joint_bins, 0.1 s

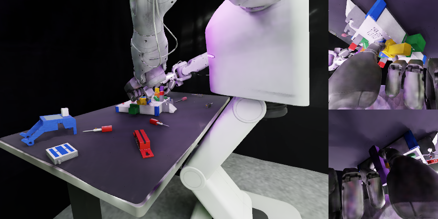R joints 63 -47 5 82 -110 -3 -1, 498 -137 52, 8 37 -93, -97 -20 -16, 19, tips -37 -81 197, -34 -106 195, -18 -75 99, 1 -78 90, 19 -87 80. L joints 97 -52 -41 104 -71 -25 -23, 445 127 77, 10 -49 -86, 98 20 0, 28, tips -44 78 197, -43 115 198, -17 75 101, 3 76 93, 21 82 84. Camera -30 775 243, 47 -85 -26, -88 -48 0

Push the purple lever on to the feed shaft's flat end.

128 128 128 128 128 128 128 12 128 128 128 128 128 128 128 128 128 128 128 128 128 128 128 128 128 128 128 128 128 128 53 128 128 128 128 128 128 128 128 128 128 128 128 128 128 128
